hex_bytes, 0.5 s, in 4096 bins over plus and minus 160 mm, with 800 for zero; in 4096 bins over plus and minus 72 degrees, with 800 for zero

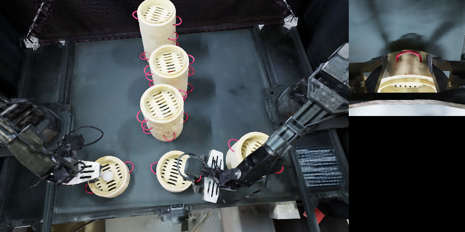R 61 750 80, -49 87 12, -23 1 -97, 60. L -294 731 70, 7 100 0, -99 7 -9, 34. Camera 778, -2 93 37, 100 2 0

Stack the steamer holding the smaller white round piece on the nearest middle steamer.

7FA8058057FF8017FBF817F7802809805805803FFF
